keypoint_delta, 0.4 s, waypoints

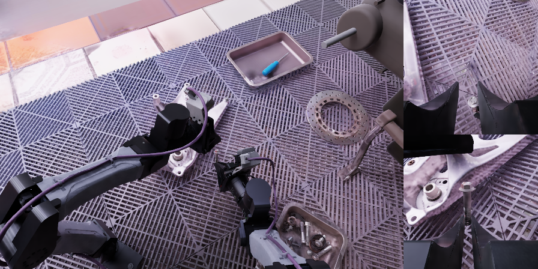R 51 711 297, -42 17 89, 89 28 36, 8. L 38 643 356, 72 43 54, 68 -34 -65, 23. Camera 804, 0 87 49, 100 0 0

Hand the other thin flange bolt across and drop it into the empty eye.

R498493505507494504492489499 L497493497501495500502497500
